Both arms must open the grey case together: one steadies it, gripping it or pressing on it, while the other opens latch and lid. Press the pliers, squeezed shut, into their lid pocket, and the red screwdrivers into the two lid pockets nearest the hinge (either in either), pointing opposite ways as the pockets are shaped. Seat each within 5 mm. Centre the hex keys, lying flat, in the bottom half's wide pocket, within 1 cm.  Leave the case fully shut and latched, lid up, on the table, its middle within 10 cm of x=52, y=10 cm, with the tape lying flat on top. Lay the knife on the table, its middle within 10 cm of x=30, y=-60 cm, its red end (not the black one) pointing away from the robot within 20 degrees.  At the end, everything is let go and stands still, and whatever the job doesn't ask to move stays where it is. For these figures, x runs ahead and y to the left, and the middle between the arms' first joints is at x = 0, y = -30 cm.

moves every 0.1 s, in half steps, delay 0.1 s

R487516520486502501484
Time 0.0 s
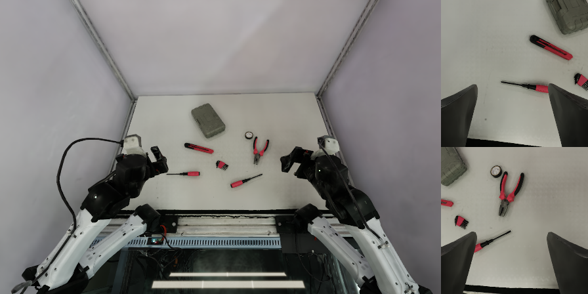C559 R561655332490544589596529496088 L430655332492547588598486517087

R475532544471506501484
R459556571452508498488
R452560590442512499500
R449552598442516502500
R451544599446518504500
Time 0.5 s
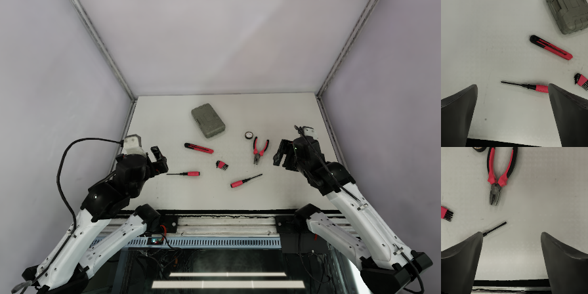C559 R556668341496571571597519486073 L430655332492547588598486517087

R450544596446518504500
R453544588445518501500
R456546583443518500500
R461550575440518498500
R469554565447516498500
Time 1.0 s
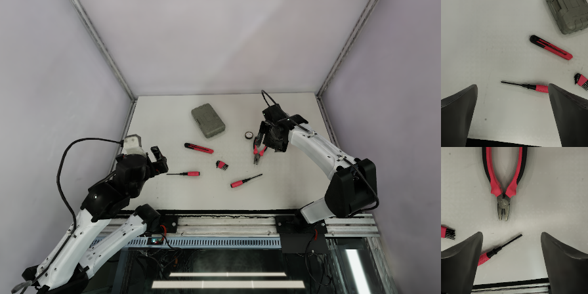C559 R544682362503592538596508473073 L430655332492547588598486517087

R474556557454514498500
R490548524469510497500
R502536504480508497500
R512512488489508498500
R512496491496506500500
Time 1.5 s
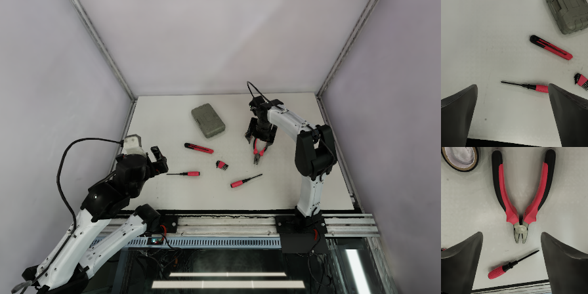C559 R539695373506598517595500468073 L430655332492547588598486517087

R512494491496506500500
R512494491496506500500
R512496491496506500500
R514494492496506500500
R512496491496504500500
R511496490
R504496490
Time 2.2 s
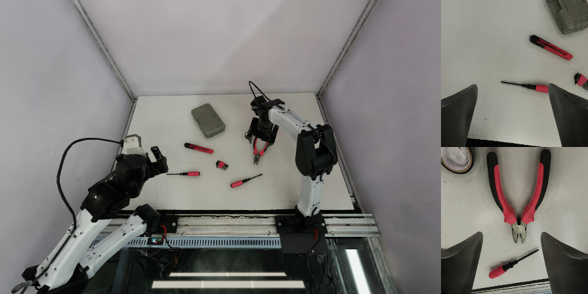C559 R540695372506599516594500465073 L430655332492547588598486517087

R501496494
R500496496
R498496499
R498496499
R500496500
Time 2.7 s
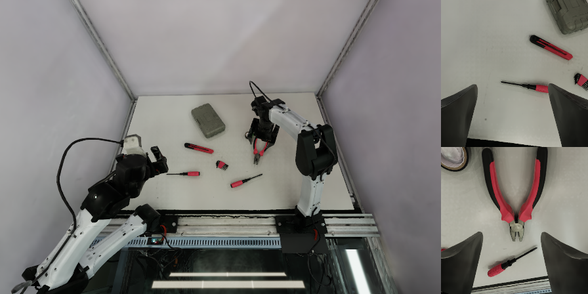C559 R540695371507599514594499465073 L430655332492547588598486517087

R500496500
R500496500
R500496500
R499494502
R499496502
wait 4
R499512502503500499500
R500526504504498500500
R502544501
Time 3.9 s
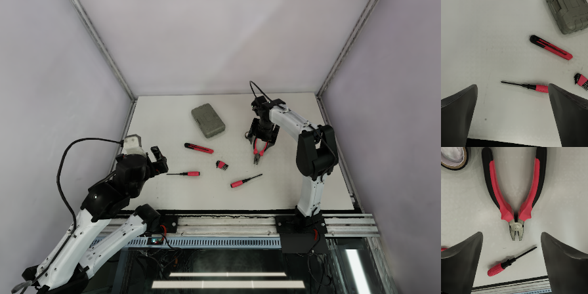C559 R540695371506599515594499465073 L430655332492547588598486517087

R502554504506496501500
R501556510506498501500
R499554513506498501500
R497544517506498501500
R500544512
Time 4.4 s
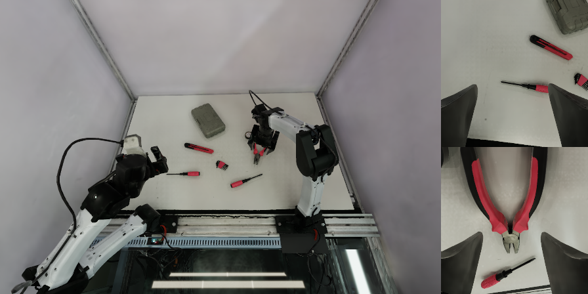C559 R541704369507599514594499465073 L430655332492547588598486517087

R499536509
R500528507
R500522507
R501520506
R502520504
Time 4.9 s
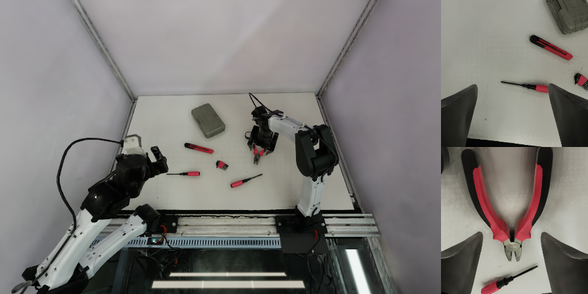C559 R541706369506598516594500465073 L430655332492547588598486517087

R502520504
R502520501
R503518499
R503512499
R502504501
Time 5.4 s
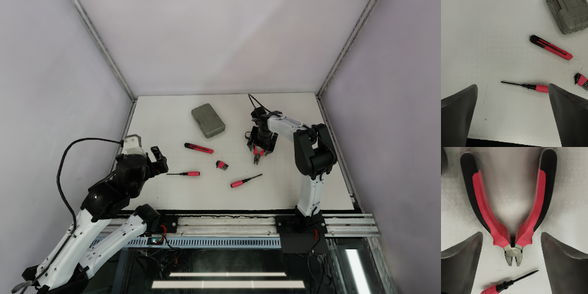C559 R541709370506599516594500466073 L430655332492547588598486517087

hold
hold
hold
R502500501498500499460
R502500501498500499460
R499498502500500500460
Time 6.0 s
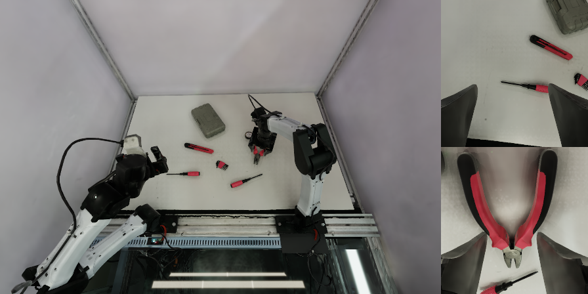C559 R541709370506599515594499466046 L430655332492547588598486517087

R501498503500500500460
R501498503500500500460
R501498503500500500460
R501498498
R503498495497500498490
R505460491497506498490
R506422490497510498490
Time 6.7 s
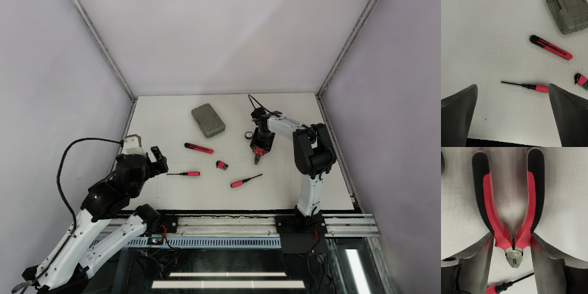C559 R541709370506599515594499466046 L430655332492547588598486517087

R528410466500544500490
R550408446507576500490
R572426417507602500490
R585444397507614497490
R585466393505618496490
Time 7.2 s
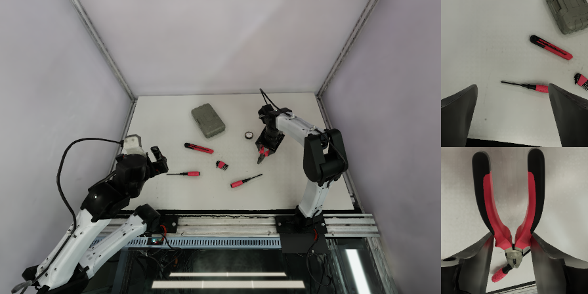C559 R548699362510599511580499440046 L430655332492547588598486517087

R583480392502618497490
R582484393502618497490
R583484396503618495490
R581492402505612496490
R580502404505608496490
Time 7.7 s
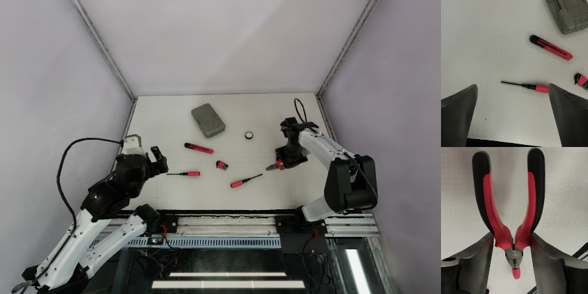C559 R564696343515599502524499403045 L430655332492547588598486517087

R558530432505578496490
R534556460503548495490
R512566481500522496490
R505566496502510497490
R504550500504508498490
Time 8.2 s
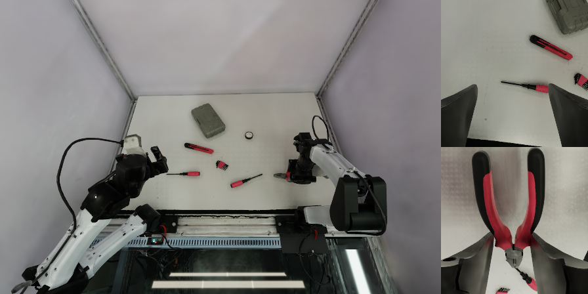C559 R573703332516599496487498401045 L430655332492547588598486517087

R504538498504506498490
R504522498504506498490
R504512498502506497490
R505506496502506497490
R504504493499506497490
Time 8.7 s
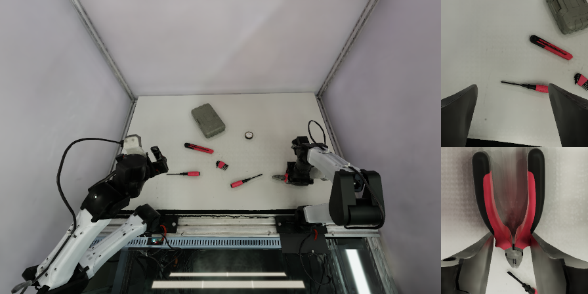C559 R573708332516599497487499401045 L430655332492547588598486517087

R504504490
R504504490
R504504490
R504502493
R503500495
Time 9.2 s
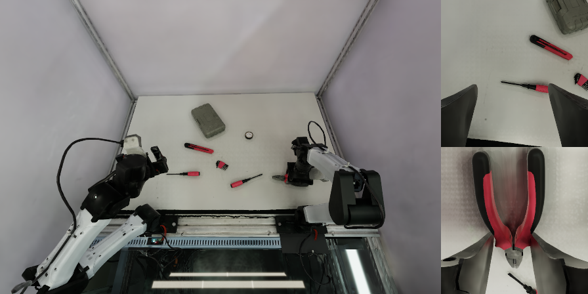C559 R573709332516599496484498401045 L430655332492547588598486517087

hold
hold
hold
hold
hold
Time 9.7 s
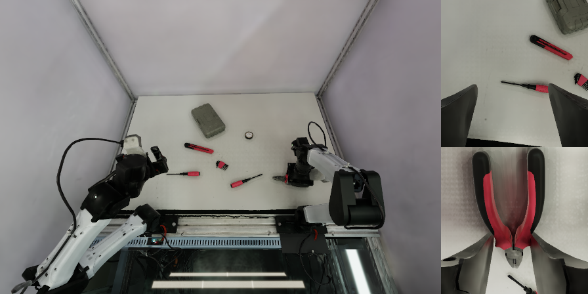C559 R573709332517598496484498401045 L430655332492547588598486517087

hold
hold
hold
R499500494498498499528
R500500488496498500528
R501466484493498500527
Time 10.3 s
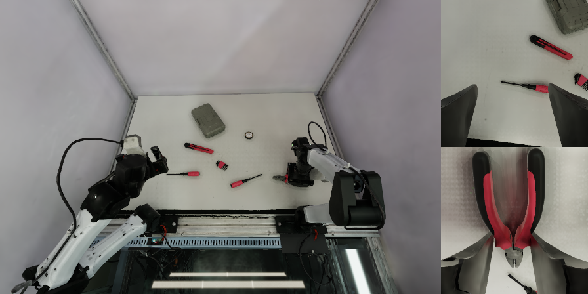C559 R573709332517598496484499401058 L430655332492547588598486517087

R499436478490498501500
R493400500494494499500
R486376527501488498500
R459400571501468494500
R433434602499450490500
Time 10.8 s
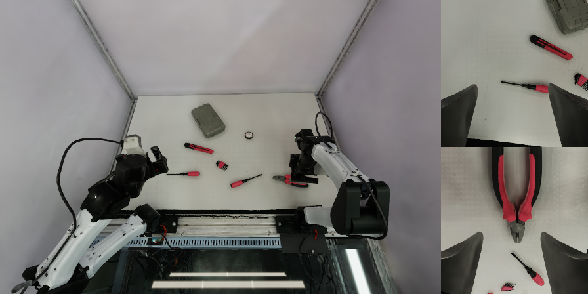C559 R573694335518598499485502401072 L430655332492547588598486517087

R413472625496436488500
R408494638495430485500
R414496635498432487500
R416492636501432487500
R422494623500436488500
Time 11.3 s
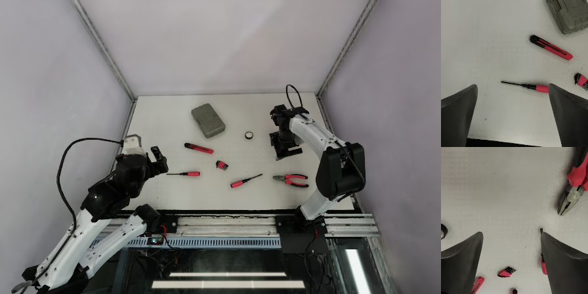C559 R556688359523597506522501402072 L430655332492547588598486517087

R427496615498438487500
R433500602497442486500
R437502595497444486500
R443504585497448486500
R445504579496452488500
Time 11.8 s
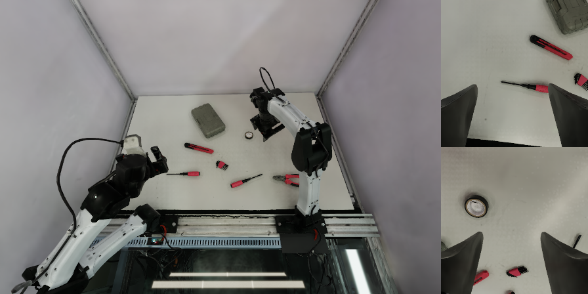C559 R541687383524595517552502415072 L430655332492547588598486517087

R448514573497456489500
R449526572499460490500
R467542543498470492500
R480550518497480493500
R493538500496488495500
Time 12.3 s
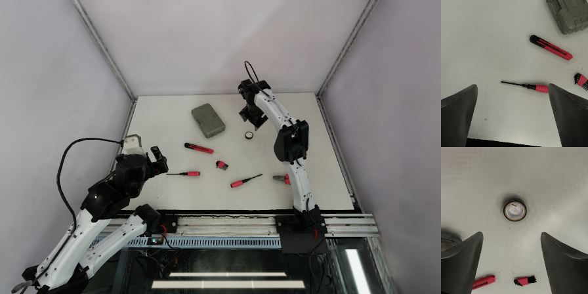C559 R533691396524594522569499427072 L430655332492547588598486517087

R491524506499492497500
R488508512504494500500
R487506513504494500500
R487506513504494500500
R488506512504494500500
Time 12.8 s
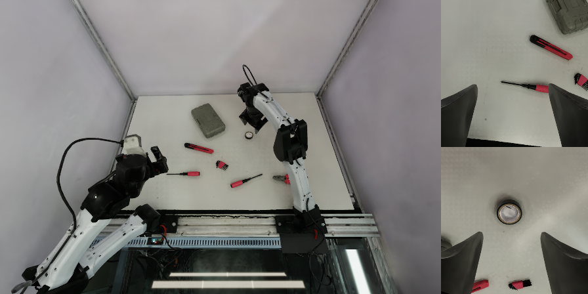C559 R533693395525595521570497428072 L430655332492547588598486517087

R488506512504494500500
R489506510
R494506506
R499506502
R502506501
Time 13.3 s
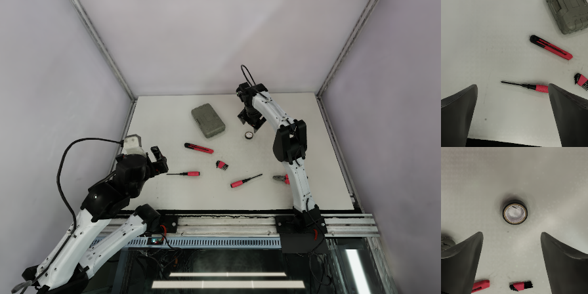C559 R531693397524594524572499430072 L430655332492547588598486517087

hold
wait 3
R501514503500502500500
R500528504503502502500
R501548503
R502562497
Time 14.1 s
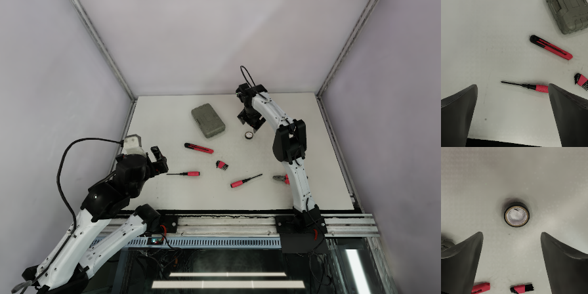C559 R532697397524594523572499430072 L430655332492547588598486517087

R499548502
R495534509509500505500
R496518510509500505500
R496510507507500504500
R498500503505500503500
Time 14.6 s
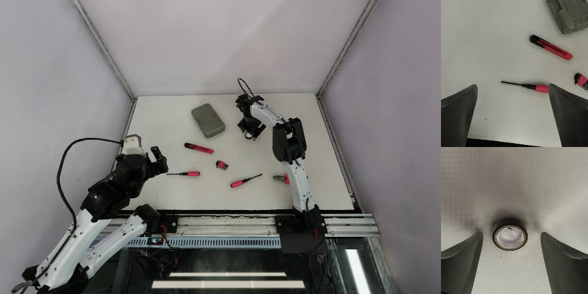C559 R532709395525594521572496430072 L430655332492547588598486517087

hold
hold
hold
hold
hold
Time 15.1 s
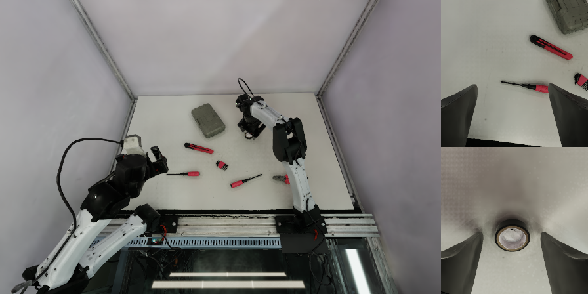C559 R532709396525594523572498431072 L430655332492547588598486517087

R500500496502502501460
R500500496500502500460
R501498494500502500460
R504498490497502501460
R504498490497502501460
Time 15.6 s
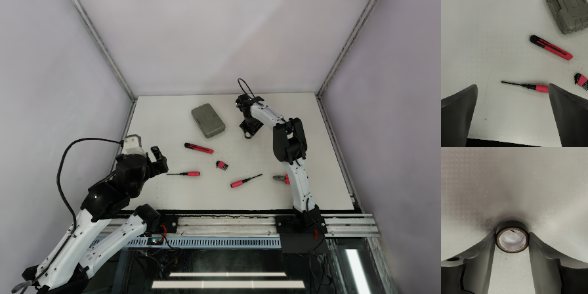C559 R532709397524594525572500431041 L430655332492547588598486517087

R504498490496502500460
R505498489
R503498488
R504474479
R504450470
R505442449500502500490
